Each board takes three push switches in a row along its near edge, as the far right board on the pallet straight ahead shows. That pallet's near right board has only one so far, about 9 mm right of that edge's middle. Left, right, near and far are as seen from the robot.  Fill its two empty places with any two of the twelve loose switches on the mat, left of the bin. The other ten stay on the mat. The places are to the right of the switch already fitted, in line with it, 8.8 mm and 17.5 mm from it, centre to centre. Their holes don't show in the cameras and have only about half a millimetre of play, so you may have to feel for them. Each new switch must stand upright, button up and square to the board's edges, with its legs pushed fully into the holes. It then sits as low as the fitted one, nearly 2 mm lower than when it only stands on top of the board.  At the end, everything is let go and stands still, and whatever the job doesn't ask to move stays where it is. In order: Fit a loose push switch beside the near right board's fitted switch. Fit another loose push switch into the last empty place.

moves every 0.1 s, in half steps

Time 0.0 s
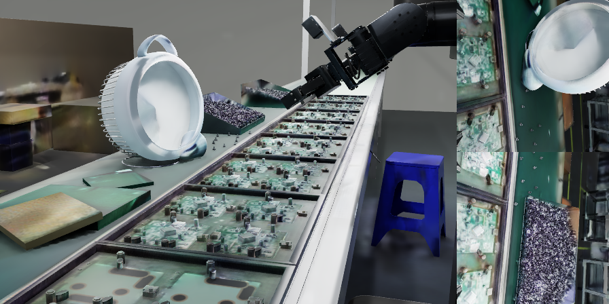C512 R565537655420559513516500599107e687474631 L530538544426559532540501592107e646477498

R494502497502492500460
R486504496506486501460
R477504494512474502460e493506586
R468506487516466502460e486508605
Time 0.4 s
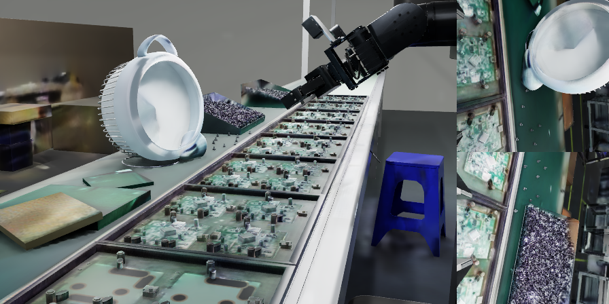C512 R562538654419558505503495600060e685475640 L530538544426559532540501592107e646477498

R459508488522456501460
R454510483524452502462
R450508486528454500477
R450510482529454498490
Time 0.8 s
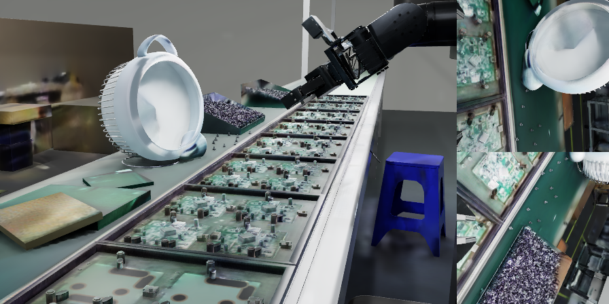C512 R554541650420559489471478593017e678478659 L530538544426559532540501592107e646477498

R446508482531456499500
R444510485533458495500
R440510481534458491500
R436508482534460489500
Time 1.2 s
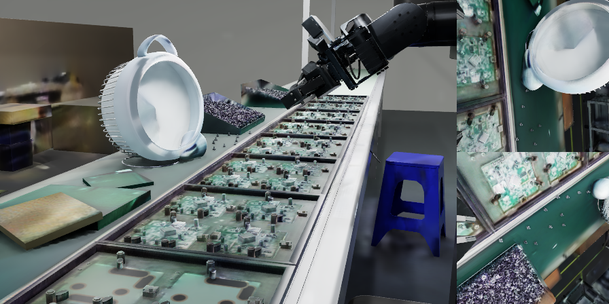C512 R545545647429568480443461572016e662482674 L530538544426559532540501592107e646477498

R432508481535466483500
R428506481536470479500
R423500476533472473500
R422502480531476468500
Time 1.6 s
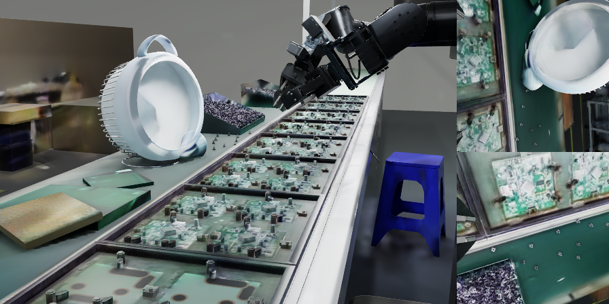C512 R535550643451586486421463548016e635487680 L530538544426559532540501592107e646477498

R418496479525480467500
R422498480522482463500
R424496482520486463500
R427496485518488462500
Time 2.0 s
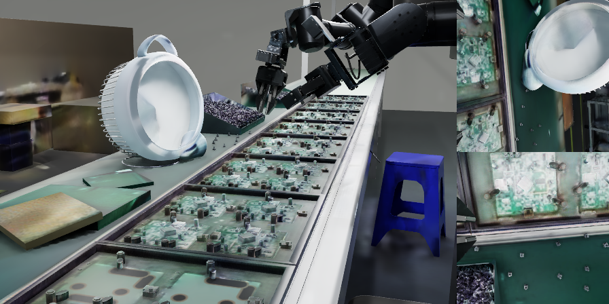C512 R524553639482598495407485535016e604486677 L530538544426559532540501592107e646477498

R437494488513490470500
R447494492510492475500
R466496495507494483500
R476496496504496490500
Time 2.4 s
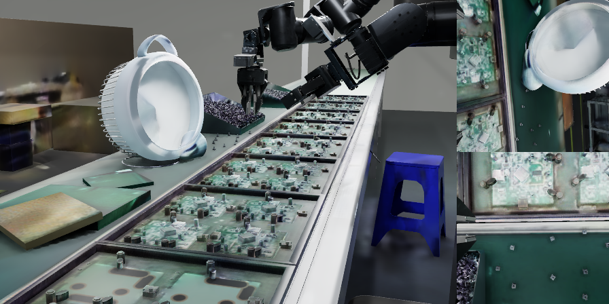C512 R516552638499600500404499529016e587481671 L530538544426559532540501592107e646477498

R488498498
R494498499
hold
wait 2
R492502485500492500500
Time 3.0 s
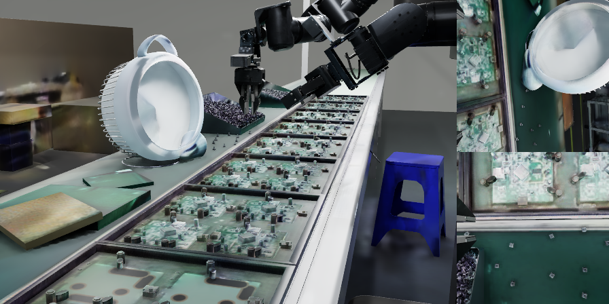C512 R515552637500600500404500528016e584480669 L530538544426559532540501592107e646477498

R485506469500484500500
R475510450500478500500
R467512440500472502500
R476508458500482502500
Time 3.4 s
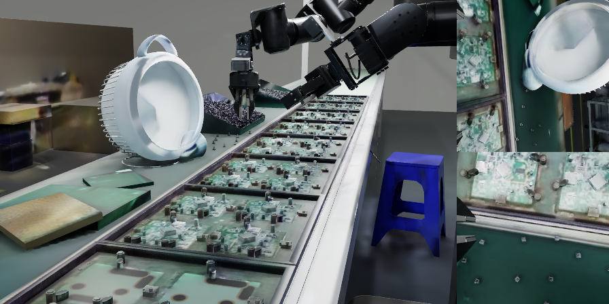C512 R510555627500600500401500512016e580480664 L530538544426559532540501592107e646477498

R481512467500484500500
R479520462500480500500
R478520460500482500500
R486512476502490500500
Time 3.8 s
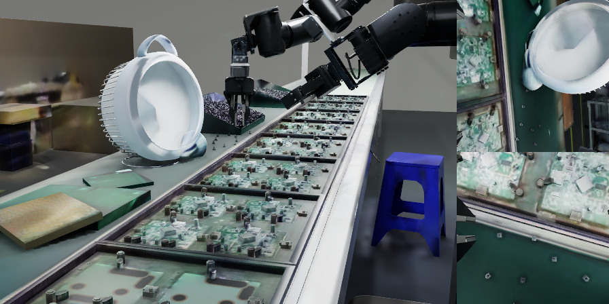C512 R507558620501600500400501500016e577480658 L530538544426559532540501592107e646477498

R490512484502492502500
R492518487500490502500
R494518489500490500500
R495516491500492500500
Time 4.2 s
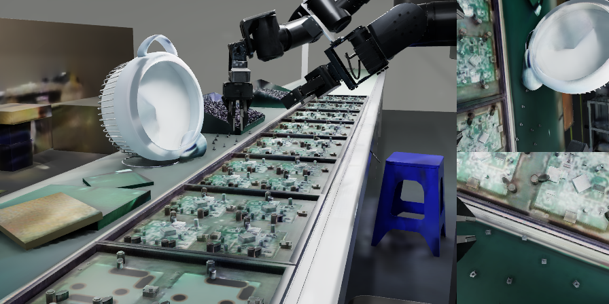C512 R505561618500600500400500493016e575480655 L530538544426559532540501592107e646477498

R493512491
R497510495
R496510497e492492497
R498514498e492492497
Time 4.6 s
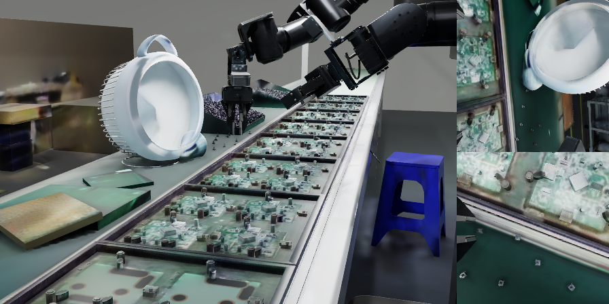C512 R505564617501600499400501492016e574479654 L530538544426559532540501592107e646477498

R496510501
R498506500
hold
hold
